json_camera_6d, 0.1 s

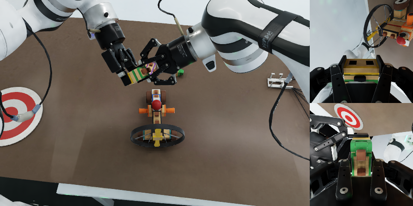R -44 -80 687, -85 38 36, 43 90 6, 32. L -65 -63 701, 45 89 6, 31 -22 93, 64. Camera 859, -1 -49 -87
{"right": {"position": [-0.044, -0.080, 0.687], "rotation": [0.303, -0.210, 0.930, 0.433, 0.899, 0.061], "gripper": 0.032}, "left": {"position": [-0.065, -0.063, 0.701], "rotation": [-0.840, 0.393, 0.374, 0.308, -0.221, 0.925], "gripper": 0.064}}

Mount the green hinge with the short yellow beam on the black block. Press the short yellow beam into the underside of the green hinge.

{"right": {"position": [-0.045, -0.082, 0.685], "rotation": [0.301, -0.208, 0.931, 0.434, 0.899, 0.060], "gripper": 0.000}, "left": {"position": [-0.066, -0.064, 0.699], "rotation": [-0.839, 0.396, 0.374, 0.304, -0.230, 0.925], "gripper": 0.023}}
